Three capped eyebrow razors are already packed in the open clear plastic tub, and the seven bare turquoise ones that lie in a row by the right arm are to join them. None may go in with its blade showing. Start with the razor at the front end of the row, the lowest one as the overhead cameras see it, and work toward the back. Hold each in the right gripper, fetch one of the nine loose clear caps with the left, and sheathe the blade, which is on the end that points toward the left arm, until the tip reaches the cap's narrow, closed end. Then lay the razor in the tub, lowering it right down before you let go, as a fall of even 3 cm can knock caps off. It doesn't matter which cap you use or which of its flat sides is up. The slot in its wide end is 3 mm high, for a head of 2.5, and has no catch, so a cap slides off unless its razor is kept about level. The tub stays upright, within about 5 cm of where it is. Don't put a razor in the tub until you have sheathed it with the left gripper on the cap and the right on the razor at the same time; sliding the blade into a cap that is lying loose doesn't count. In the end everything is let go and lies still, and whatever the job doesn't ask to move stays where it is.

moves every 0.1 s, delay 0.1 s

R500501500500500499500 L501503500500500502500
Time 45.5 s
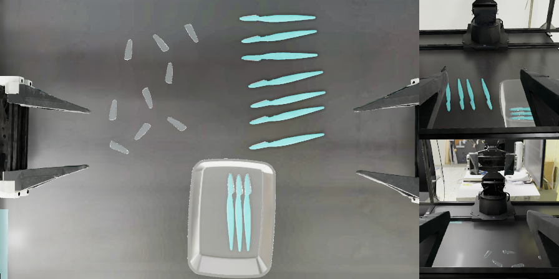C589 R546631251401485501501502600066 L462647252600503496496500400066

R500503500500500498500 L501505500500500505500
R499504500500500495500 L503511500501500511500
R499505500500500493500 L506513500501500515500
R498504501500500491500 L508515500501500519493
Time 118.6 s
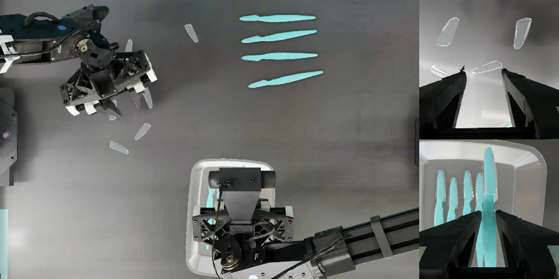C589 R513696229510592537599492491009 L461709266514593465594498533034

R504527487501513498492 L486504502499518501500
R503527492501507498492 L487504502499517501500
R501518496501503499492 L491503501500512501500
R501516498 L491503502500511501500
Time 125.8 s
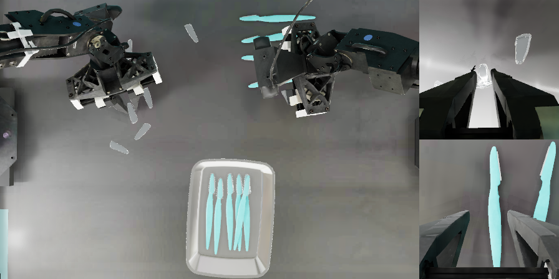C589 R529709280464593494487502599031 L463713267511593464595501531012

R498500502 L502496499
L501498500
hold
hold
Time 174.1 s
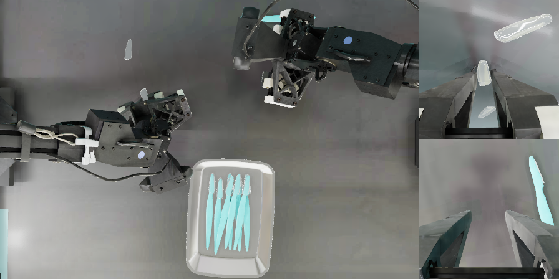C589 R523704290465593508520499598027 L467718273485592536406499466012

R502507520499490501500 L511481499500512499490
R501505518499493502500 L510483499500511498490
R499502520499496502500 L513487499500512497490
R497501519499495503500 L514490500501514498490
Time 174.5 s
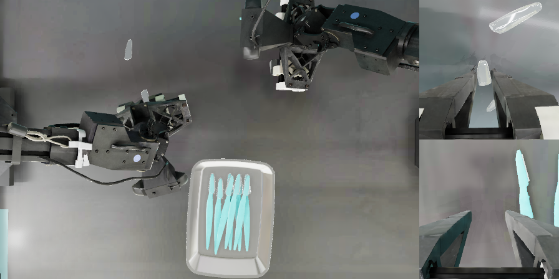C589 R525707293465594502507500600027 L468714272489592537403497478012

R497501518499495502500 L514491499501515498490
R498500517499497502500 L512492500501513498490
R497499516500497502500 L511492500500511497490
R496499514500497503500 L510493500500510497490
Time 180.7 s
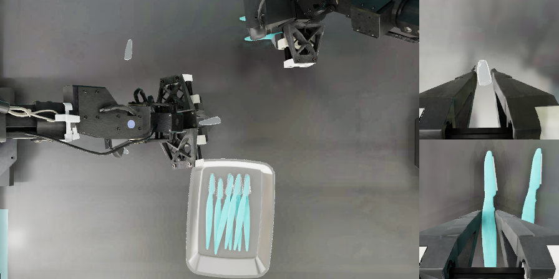C589 R526710301464593496493502600009 L499710262538592505487500599012

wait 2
R499499495
R498499491
R497498479500499501492
R497499468
R498499460500498501492
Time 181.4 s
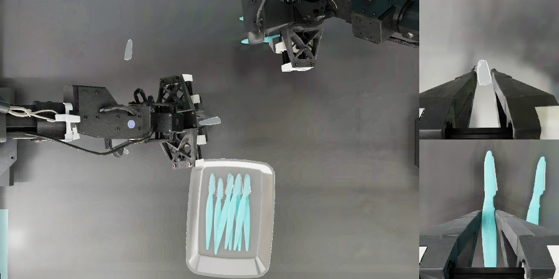C589 R524708297462592497493501600009 L499710262538592505487500599012

R499500457
R500500458499498500492
R500501459499497500492
R500501461
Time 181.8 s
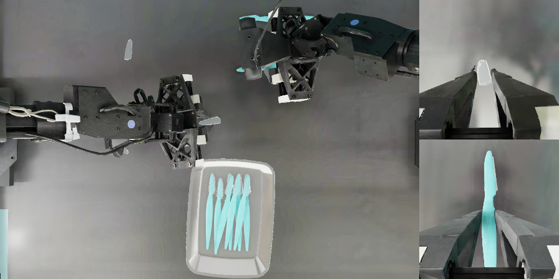C589 R522706283460591495491501600009 L499710262538592505487500599012

R501502462
R501502466500498499492
R502503471
R504504482
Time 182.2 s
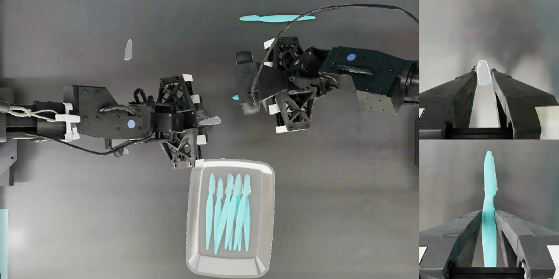C589 R520704271459591495489501599009 L499710262538592505487500599012

R503505485500499499492
R501506487
R501506488
R499507490
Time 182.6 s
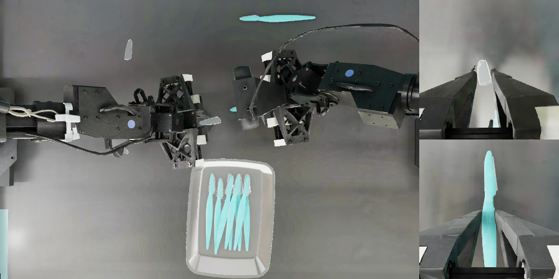C589 R519703267458590495488501599009 L499710262538592505487500599012

R498508494
R496509496
R496509496
R495509497
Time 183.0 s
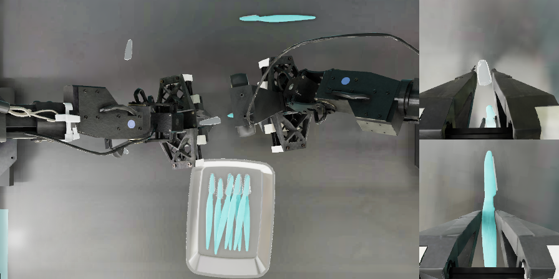C589 R517704265458591495488500599009 L499710262538592505487500599012

R494509498
R495509499
R498509499
R500508499
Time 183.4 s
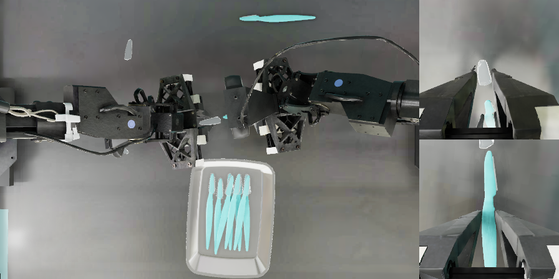C589 R516704265458591495488500599009 L499710262538592505487500599012

R501508499
R501508499
R501508499
R501505499
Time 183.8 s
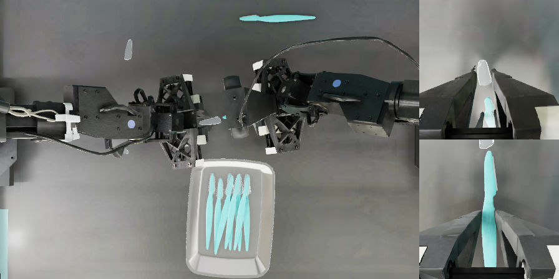C589 R516705265459591495488501599009 L499710262538592505487500599012

R500503499
hold
hold
hold
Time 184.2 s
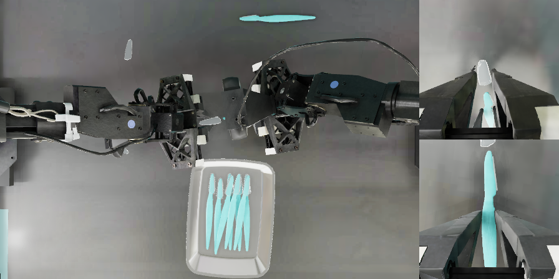C589 R516706264459591495488501599009 L499710262538592505487500599012

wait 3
R500501500
R500502500
R500504499
R501505498
R500504498
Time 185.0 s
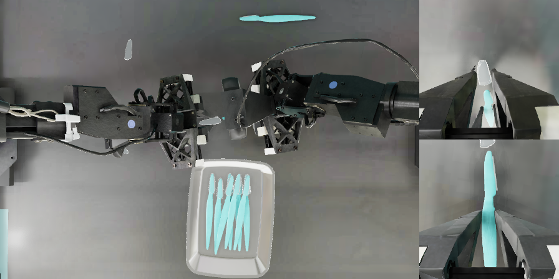C589 R515707264459591495488500599009 L499710262538592505487500599012

R499503499
R497502499
R496501499
R496500500
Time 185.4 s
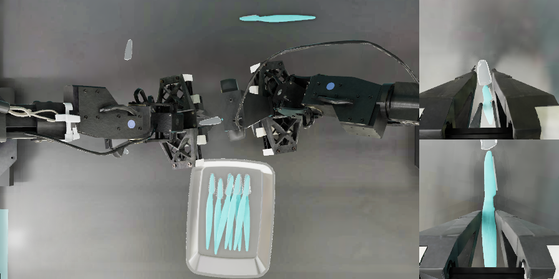C589 R514708264459591495488501599009 L499710262538592505487500599012

R497500500
R498500499
R498499499
R498499499
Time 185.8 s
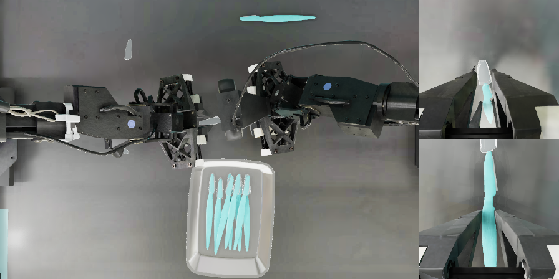C589 R514708264459591495488501599009 L499710262538592505487500599012

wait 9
R498499499
R496499499500500499492
R492499499500500497492
R490498499500500495492
R489498498501500495492
